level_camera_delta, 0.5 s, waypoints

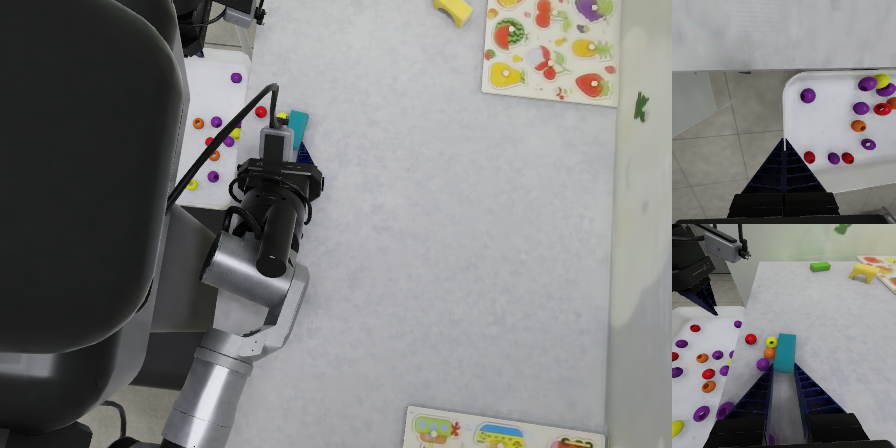R -70 906 286, 8 57 82, 100 0 -9, 30. L -226 949 461, 7 99 -13, -11 -13 -99, 2. Camera 923, 0 98 17, 100 0 0

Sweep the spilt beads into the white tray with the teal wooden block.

R455500519499479500470 L500500500500501500498
